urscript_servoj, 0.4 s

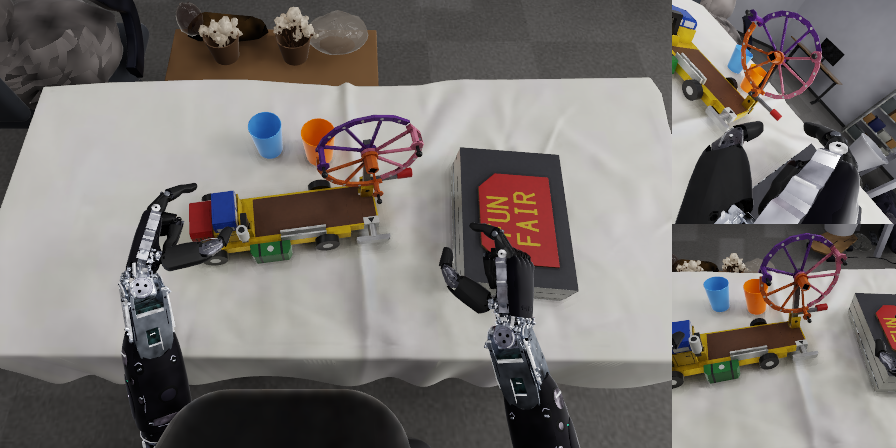R joints 1 -19 7 -122 26 13 -9, 360 -209 168, 87 48 -14, 45 -63 63, 42, tips 28 9 145, 17 73 142, 2 26 75, -14 30 76, -32 34 79. L joints -18 1 10 -117 -39 35 -31, 412 163 169, 66 -73 -19, 75 64 18, 76, tips -16 0 142, -7 97 137, 6 33 70, 22 35 69, 39 39 69. Camera 112 -23 772, 42 0 -91, -1 -100 0
servoj([0.0103, -0.3273, 0.1172, -2.1278, 0.4609, 0.2320, -0.1534]) # right
rq_move(146) # right
set_thumb([0.028, 0.009, 0.145]) # right
set_index([0.017, 0.073, 0.142]) # right
set_middle([0.002, 0.026, 0.075]) # right
set_ring([-0.014, 0.030, 0.076]) # right
set_little([-0.032, 0.034, 0.079]) # right
servoj([-0.3151, 0.0156, 0.1754, -2.0497, -0.6822, 0.6175, -0.5335]) # left
rq_move(70) # left
set_thumb([-0.016, 0.000, 0.142]) # left
set_index([-0.007, 0.097, 0.137]) # left
set_middle([0.006, 0.033, 0.070]) # left
set_ring([0.022, 0.035, 0.069]) # left
set_little([0.039, 0.039, 0.069]) # left

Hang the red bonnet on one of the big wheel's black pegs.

servoj([0.0484, -0.4038, 0.0503, -2.1644, 0.4126, 0.1764, -0.0981]) # right
rq_move(126) # right
set_index([0.017, 0.072, 0.142]) # right
servoj([-0.3036, 0.0662, 0.2335, -2.0127, -0.6214, 0.5719, -0.5940]) # left
rq_move(37) # left
set_thumb([-0.016, -0.002, 0.142]) # left
set_index([-0.007, 0.098, 0.137]) # left
